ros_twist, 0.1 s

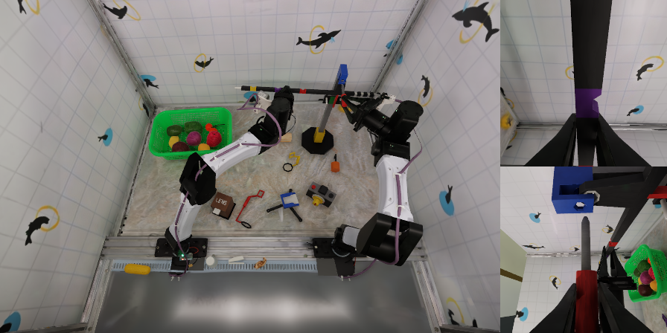R 374 -275 396, 77 64 0, -1 1 -100, 16. L 489 -105 339, 97 -23 0, 1 0 100, 14. Camera -177 1 945, 50 4 -87, 1 -100 -4

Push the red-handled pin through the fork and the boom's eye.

right_twist: {linear: {x: 0.010, y: -0.003, z: 0.000}, angular: {x: 0.00, y: 0.00, z: 0.00}}
right_gripper: {position: 0.000}
left_twist: {linear: {x: 0.002, y: 0.000, z: 0.013}, angular: {x: 0.00, y: 0.00, z: 0.00}}
left_gripper: {position: 0.000}
